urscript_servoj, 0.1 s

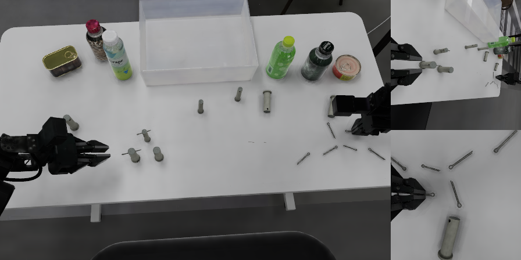R joints -59 -49 87 -49 0 4 57, 483 -453 14, 1 0 -100, 100 -6 1, 3. L joints 6 46 -8 -102 9 13 -61, 381 240 104, 22 -74 -64, -96 -29 0, 16. Camera 143 11 846, 38 0 -93, 1 -100 0
servoj([-1.0274, -0.8492, 1.5187, -0.8584, 0.0012, 0.0682, 0.9991]) # right
rq_move(247) # right
servoj([0.1127, 0.8076, -0.1430, -1.7789, 0.1538, 0.2323, -1.0647]) # left
rq_move(218) # left

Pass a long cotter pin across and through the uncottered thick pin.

servoj([-1.0268, -0.8506, 1.5182, -0.8606, 0.0012, 0.0683, 0.9977]) # right
rq_move(255) # right
rq_move(215) # left
